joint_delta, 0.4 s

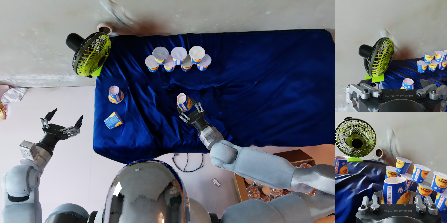R joints -12 28 -61 114 43 7 34, 520 -94 94, 85 48 -22, 53 -80 28, 56. L joints 96 -62 -71 -134 -40 34 23, 415 328 209, 91 -26 -31, -27 -96 2, 103. Camera -3 -31 1159, 41 0 -91, 1 -100 0

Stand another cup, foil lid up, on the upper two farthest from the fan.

R577491501527435342464471 L500500500500500500500501
